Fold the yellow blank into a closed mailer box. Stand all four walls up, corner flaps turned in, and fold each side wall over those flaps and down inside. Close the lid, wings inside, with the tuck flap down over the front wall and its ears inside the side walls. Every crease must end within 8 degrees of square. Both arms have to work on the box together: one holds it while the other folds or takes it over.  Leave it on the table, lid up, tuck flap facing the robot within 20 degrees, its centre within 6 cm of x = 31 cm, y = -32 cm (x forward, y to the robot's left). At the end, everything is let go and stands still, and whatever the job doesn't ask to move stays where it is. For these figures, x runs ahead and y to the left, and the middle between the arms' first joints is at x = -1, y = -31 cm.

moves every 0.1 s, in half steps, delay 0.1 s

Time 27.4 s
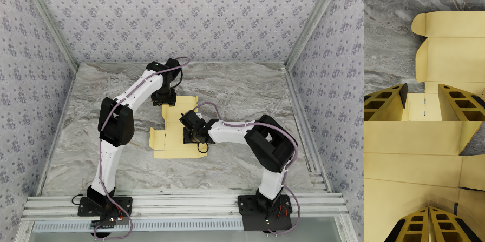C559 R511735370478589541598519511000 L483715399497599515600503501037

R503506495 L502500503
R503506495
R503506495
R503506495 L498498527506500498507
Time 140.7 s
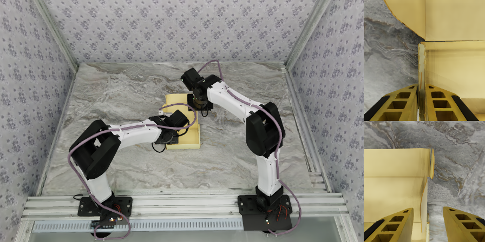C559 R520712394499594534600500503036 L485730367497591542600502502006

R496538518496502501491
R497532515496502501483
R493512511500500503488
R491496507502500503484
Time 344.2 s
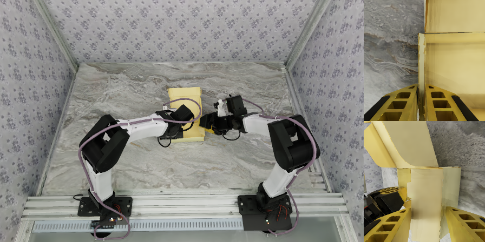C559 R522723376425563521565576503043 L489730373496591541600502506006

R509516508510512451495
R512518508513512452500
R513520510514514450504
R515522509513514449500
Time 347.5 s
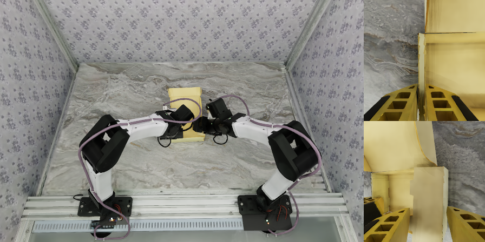C559 R521725376456582537589545506040 L489730373495591541600502506006

R502502506
R502502506
R502502506
R501500504502500499504
R501500504
R501500504
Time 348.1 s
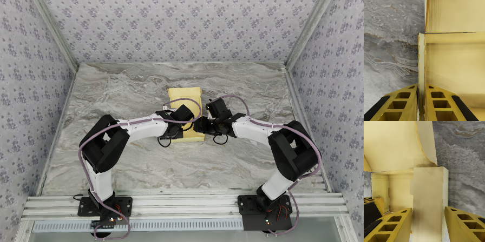C559 R521725376456582538589545506042 L489730373495591541600502506006

R502502503
R504504502
R503504500
R504500505493502508505
R505496506487502516505
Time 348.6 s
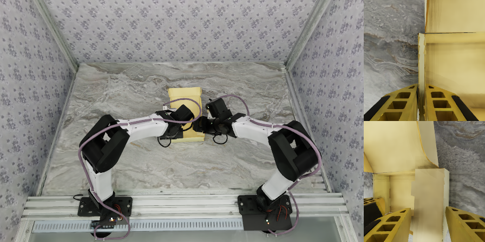C559 R521725376456581538589545506043 L489730373495591541600502506006

R505496506487500526505
R504494505486498534500
R500494500487496538500
R497496492487494541500
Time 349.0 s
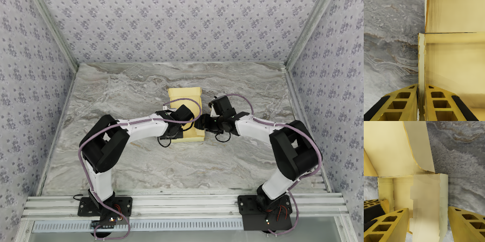C559 R523724378449578536585553504049 L489730373495591541600502506006

R493494491488494533500
R489494493490494523500
R492494493493494523496
R499500496494496525500
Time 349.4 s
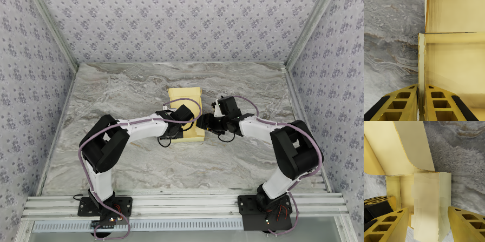C559 R522723377439572533577564504048 L489730373495591541600502506006

R508506497492498529492
R508506497494498531494
R502502496494498525500
R496502495494496518500
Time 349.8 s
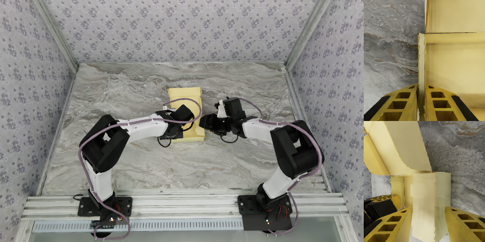C559 R524724377432565533570572502040 L489730373495591541600502506006

R493500495494496512500
R496502495495496509500
R499506496493498508500
R499506496492498506500
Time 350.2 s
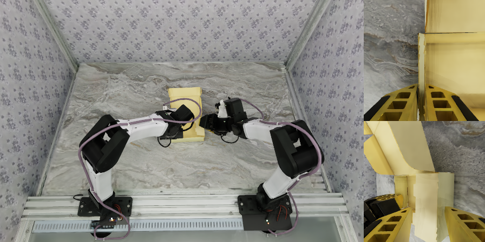C559 R523723377430563533568573504040 L489730373495591541600502506006

R501508494494498505500
R502504496495498504500
hold
hold
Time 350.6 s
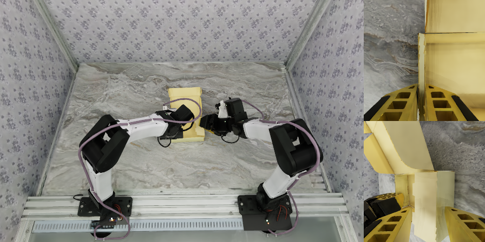C559 R523723377428562530566575503040 L489730373495591541600502506006

hold
hold
R499506498500502487500
R499506498501502476500
R502508499503504465500
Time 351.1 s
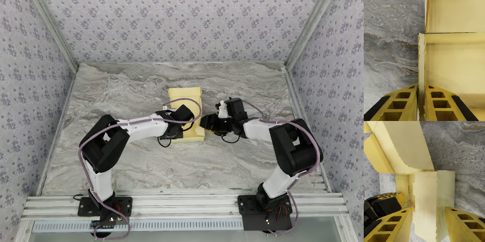C559 R524724377428562530566575502040 L489730373495591541600502506006

R500504500505502458500
R501502507510502451495
R505502509512504444495
R508504507513506449494
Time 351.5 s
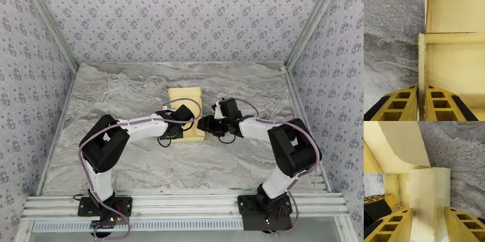C559 R522726376439573531577564502037 L489730373495591541600502506006

R512504506512506454500
R512504506510504461500
R509502505510504464500
R509502508512504460500
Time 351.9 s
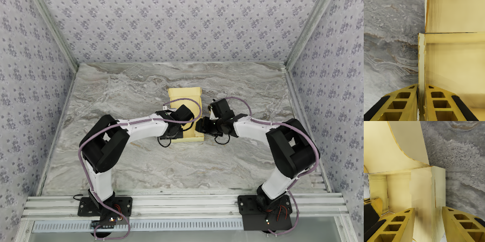C559 R522728376454582535588548503033 L489730373495591541600502506006

R511504507512504457500
R511502507510502464494
R512498506507502474494
R511494507505500481500
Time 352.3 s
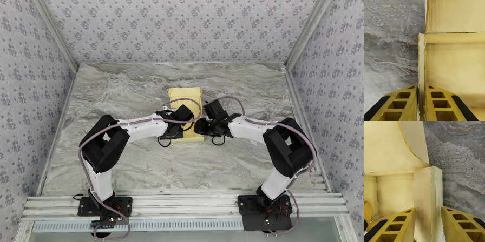C559 R523729376464585538593537503030 L489730373495591541600502506006

R507492505504500486500
R504490505504498486500
R504490505504498486500
R504490505504498489500
